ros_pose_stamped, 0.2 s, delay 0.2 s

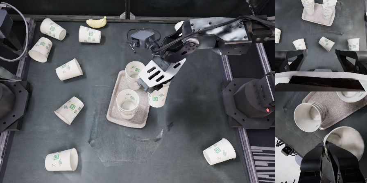R -16 -66 201, -10 27 -96, 66 -71 -27, 3. L 14 272 279, 0 -48 -88, -100 -2 1, 63. Camera -244 0 711, 40 -5 -92, -2 -100 5
right_pose: {position: {x: -0.0160, y: -0.0662, z: 0.2012}, orientation: {x: -0.923, y: -0.355, z: -0.004, w: 0.146}}
right_gripper: {position: 0.0025}
left_pose: {position: {x: 0.0139, y: 0.2719, z: 0.2789}, orientation: {x: 0.692, y: -0.677, z: 0.174, w: 0.177}}
left_gripper: {position: 0.0634}

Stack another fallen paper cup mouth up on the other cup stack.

right_pose: {position: {x: 0.0336, y: -0.0293, z: 0.2270}, orientation: {x: -0.914, y: -0.363, z: -0.161, w: 0.086}}
right_gripper: {position: 0.0000}
left_pose: {position: {x: 0.0139, y: 0.2719, z: 0.2788}, orientation: {x: 0.692, y: -0.678, z: 0.174, w: 0.177}}
